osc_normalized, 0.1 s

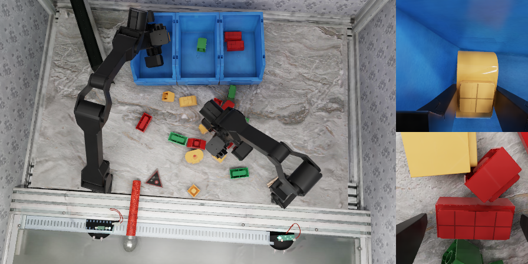R 177 -108 27, 0 0 -100, 66 75 0, 81. L 528 151 56, 50 -34 -79, -86 -23 -45, 27. Camera -53 -26 1223, 20 1 -98, 6 -100 0

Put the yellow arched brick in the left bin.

[-0.003, -0.005, -0.003, -0.002, 0.006, -0.005, 0.08, 0.008, 0.000, -0.005, 0.008, 0.001, 0.004, -0.04]
